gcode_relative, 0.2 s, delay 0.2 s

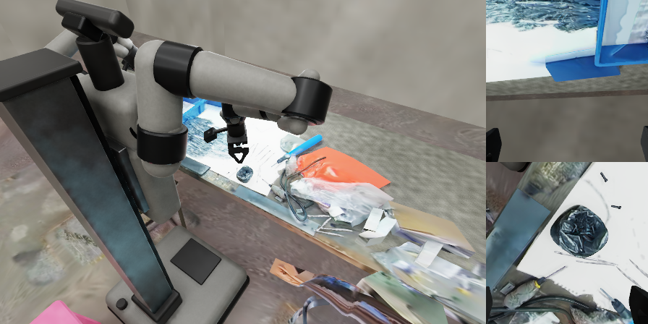R 291 -110 165, 7 -5 -100, 77 63 3, 89. L 276 249 362, 57 1 -82, 1 100 2, 89. Camera -274 -513 775, 60 41 -69, 57 -82 0

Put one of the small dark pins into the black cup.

T1 G91 G1 X0.1 Y9.3 Z1.1 A-0.7 B-1.0 C4.9 S89.1
